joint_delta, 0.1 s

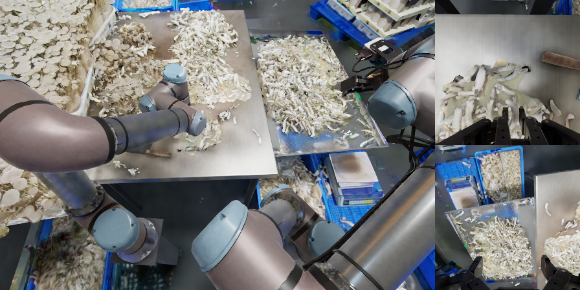R joints 44 -126 110 -94 -71 -40, 374 -375 428, 47 -1 -88, 3 100 0, 88. L joints 59 -81 121 -129 -90 -35, 465 179 79, 0 1 -100, -8 100 1, 19. Camera -109 2 931, 50 3 -87, 6 -100 0

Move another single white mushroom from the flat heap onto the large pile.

L527564405531500506499
